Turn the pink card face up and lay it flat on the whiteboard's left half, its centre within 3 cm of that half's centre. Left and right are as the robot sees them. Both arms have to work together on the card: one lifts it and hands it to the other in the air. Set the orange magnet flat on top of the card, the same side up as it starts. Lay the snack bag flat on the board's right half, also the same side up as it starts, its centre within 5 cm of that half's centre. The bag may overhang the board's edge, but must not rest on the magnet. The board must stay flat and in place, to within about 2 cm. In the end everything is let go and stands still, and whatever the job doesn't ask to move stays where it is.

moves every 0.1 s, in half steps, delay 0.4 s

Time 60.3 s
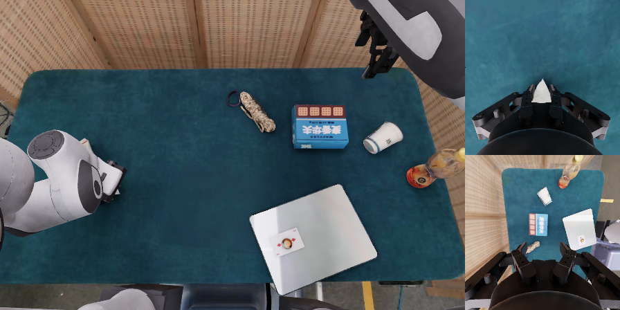C568 R564622349500600499501499400075e554550230 L405708306499600499465499406034e423552248

L510490477
L509492481
L509490483
L509490483
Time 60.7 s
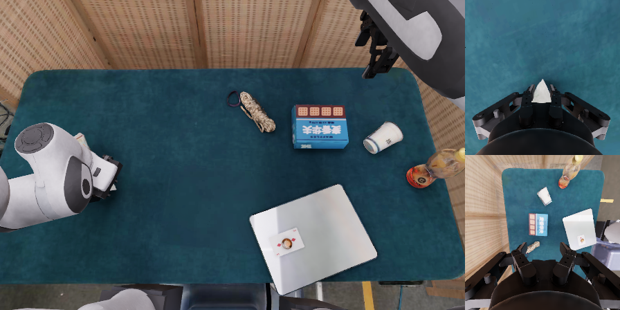C568 R564622349500600499501499400075e554550230 L406703306500600501466501406033e422550240

L509490483
L509490483
L509490483
L508490487
L508490491
L505494495
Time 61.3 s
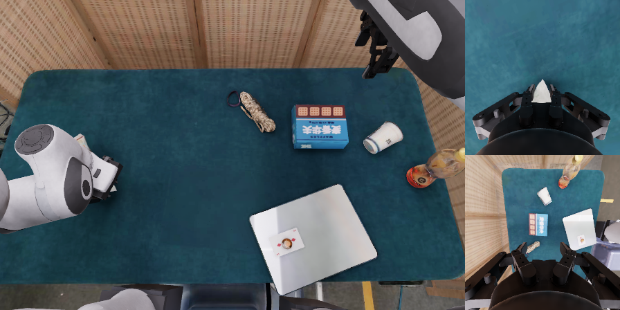C568 R564622349500600499501499400075e554550230 L406703305500600500466500406033e422549239

L503496496
hold
hold
hold
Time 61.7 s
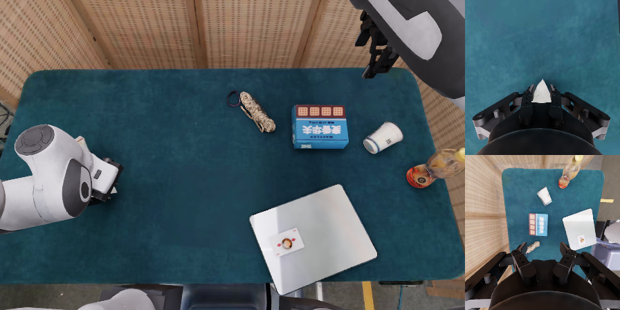C568 R564622349500600499501499400075e554550230 L407702304500600500466500406033e422549237

hold
L504466501500484502490
L508434503500466500490
L531424510502454500490
L553424520504448501490
L575444524504448501490
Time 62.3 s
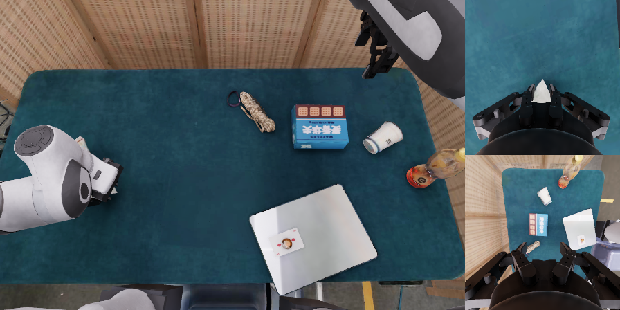C568 R564622349500600499501499400075e554550230 L407701303500600499468499405033e422549234

L589468522502450502490
L572486515500462500490
L576498516498464500490
L582504519498462498490
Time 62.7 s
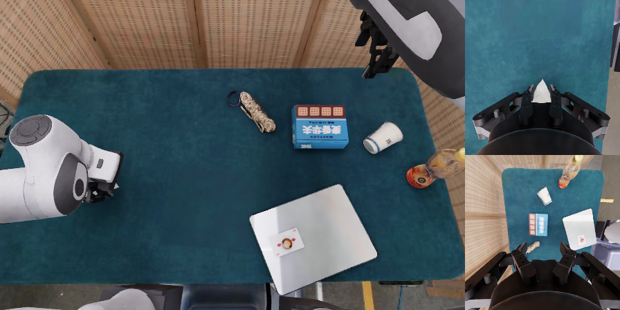C568 R564622349500600499501499400075e554550230 L414691305500600500492500400033e422548225

L577504522498464498490
L587504526498464498490
L592506531498462500490
L586508530498464500490
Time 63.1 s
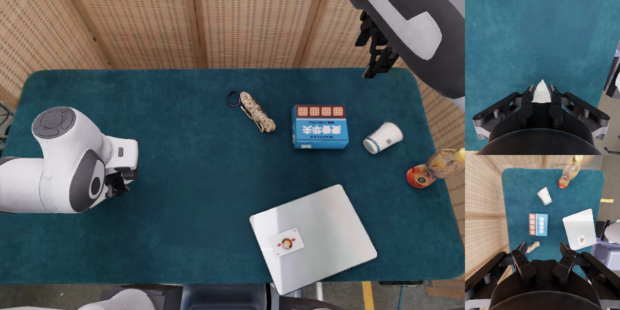C568 R564622349500600499501499400075e554550230 L425689307499600500512500401033e425547222

L592510531496462497490
L596512531496460497490
L590512530496464497490
L594514531496462497490
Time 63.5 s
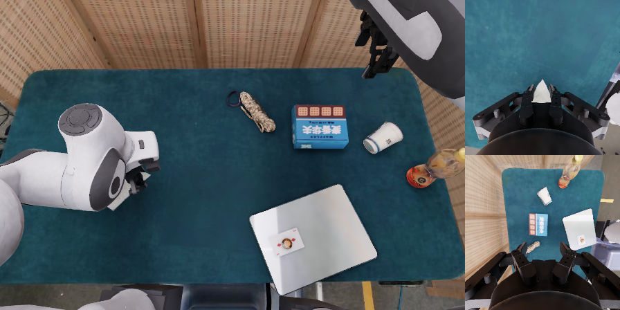C568 R564622349500600499501499400075e554550230 L437688309499600502530502405033e427547223

L600514530494460497490
L591514526494464497490
L597514526494462497490
L603514525494460497490
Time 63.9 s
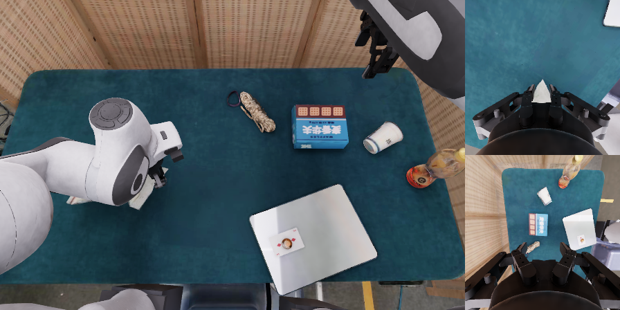C568 R564622349500600499501499400075e554550230 L448688312499600502548503412033e430547227

L591516523495464495490
L598516522495462495490
L600516520494458497490
L589516516494464497490
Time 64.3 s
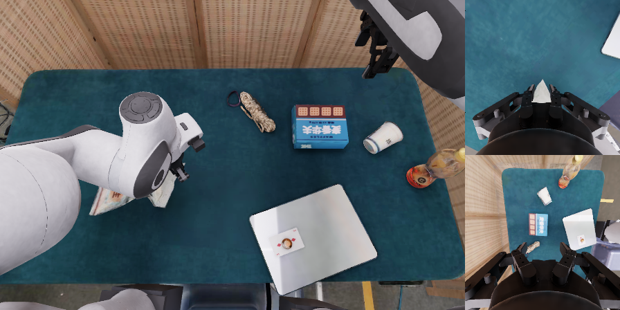C568 R564622349500600499501499400075e554550230 L460688315498600502564503423033e433548231

L595516515494464497490
L599516514494460497490
L583518513494466499490
L592518510496466499490
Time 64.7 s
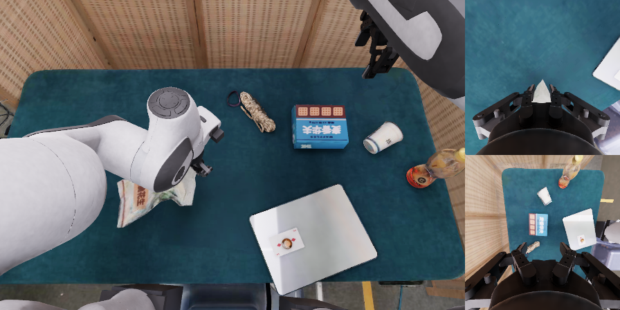C568 R564622349500600499501499400075e554550230 L472688317499600502578502437033e435549235

L598518509496464499490
L592518508496468499490
L599518506494468497490
L603518502494466497490
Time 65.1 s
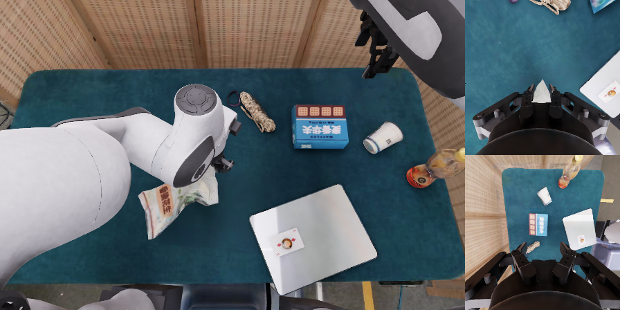C568 R564622349500600499501499400075e554550230 L483688317499600502588501453033e438550239

L605518503494466499490
L610518497494464499490
L615520494494462499490
L607520493494464499490
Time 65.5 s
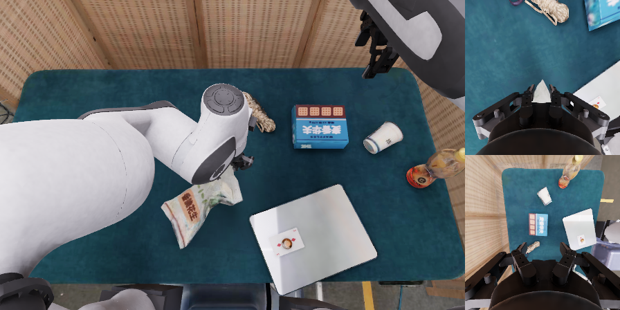C568 R564622349500600499501499400075e554550230 L495688318500600502595501469032e441551243

L608520489494464499490
L608520487494462497490
L600520487496466497490
L602522484496464499490
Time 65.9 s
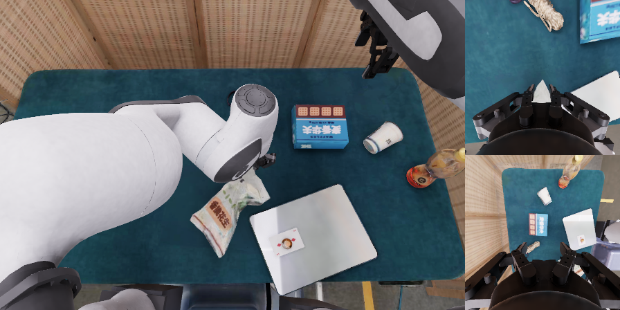C568 R564622349500600499501499400075e554550230 L509687316499600502599501487032e445553246

L605522480494462499490
L597522483494466499490
L599522481494464499490
L601522482494462499490
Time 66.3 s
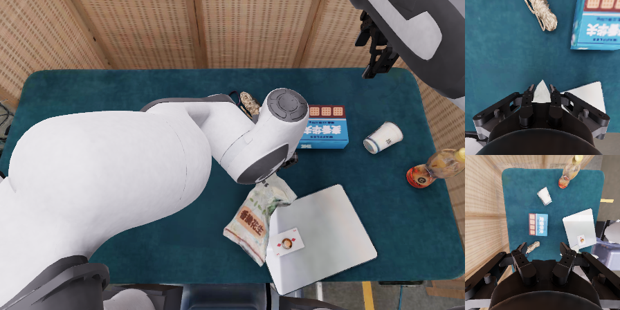C568 R564622349500600499501499400075e554550230 L521687314500600502600500506032e450556249

L592522486496464499490
L596526485496460499490
L601530484496456499490
L599550483496450501490
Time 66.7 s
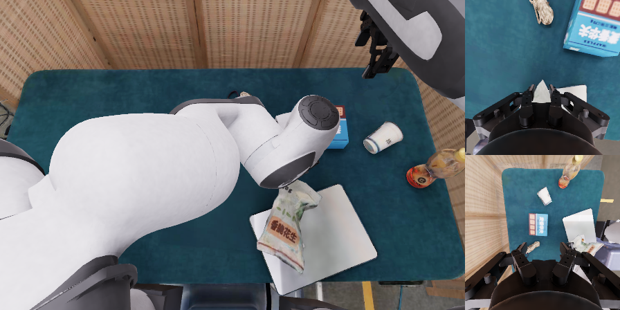C568 R564622349500600499501499400075e554550230 L534687309500600502597499525032e455558251

L597570483496450501490
L573568491494464501490
L549584499494474501490
L529588507496480499490
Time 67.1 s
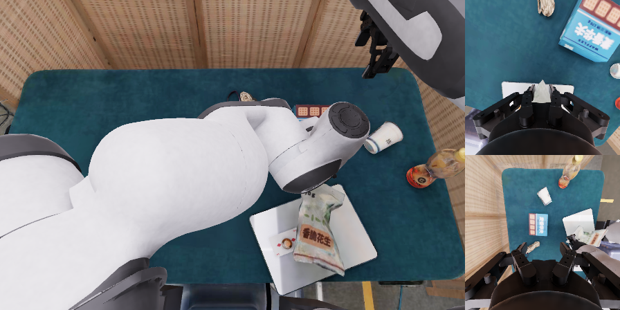C568 R564622349500600499501499400075e554550230 L546688306500600502589499546032e461561252

L520588512496484497490
L521578510498488498490
L521570506499492496490
L524562502
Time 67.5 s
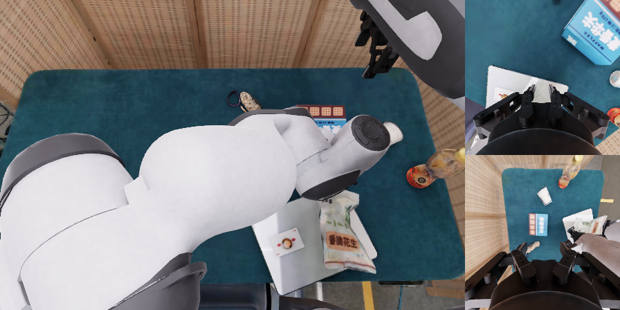C568 R564622349500600499501499400075e554550230 L552695304499600501580501560032e468566255

L526554501
L524550500
L524546502e533530506
L522544502e531530506
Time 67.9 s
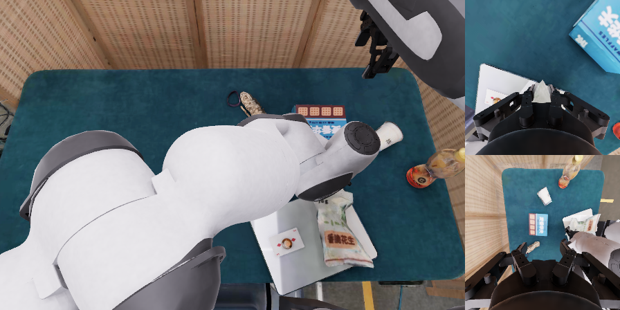C568 R564622349500600499501499400075e554550230 L552703305498600501577501564032e471570257

L522544502
L525546498497500495490
L523542498495500495490
L523536498495500495490
